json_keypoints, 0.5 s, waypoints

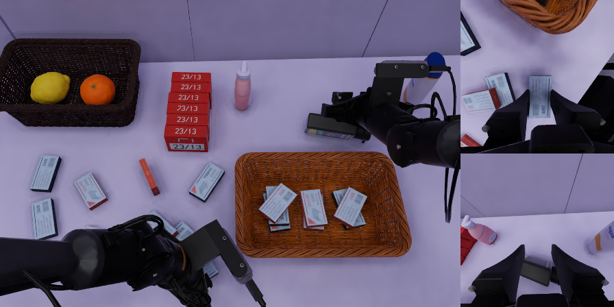R 459 -256 109, 79 14 -60, 8 -99 -12, 50. L 147 40 32, 10 -16 -98, -85 -53 1, 35. Camera 32 -19 685, 47 -1 -88, -1 -100 0
{"right": {"points": [364.5, -272.5, 180.0, 456.5, -221.5, 112.6, 462.4, -290.5, 104.5]}, "left": {"points": [135.5, 60.2, 149.8, 123.7, 25.8, 32.2, 170.3, 55.1, 31.8]}}

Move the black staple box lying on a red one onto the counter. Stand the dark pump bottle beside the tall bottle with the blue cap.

{"right": {"points": [381.2, -273.6, 206.4, 469.7, -232.0, 127.3, 434.9, -289.5, 93.8]}, "left": {"points": [135.8, 54.0, 131.1, 126.0, 20.0, 13.5, 170.3, 48.3, 13.3]}}
